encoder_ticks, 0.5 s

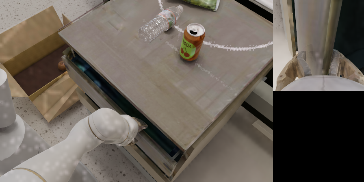R joints -29 -9 64 139 -38 26 -24, 329 -158 -151, 53 -8 -84, 84 8 53, 50. Camera 105 -381 670, 35 37 -86, 73 -69 0
1722,1943,2775,3632,1613,2347,1769,50

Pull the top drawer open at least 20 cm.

1660,1837,2729,3636,2199,2464,1208,32
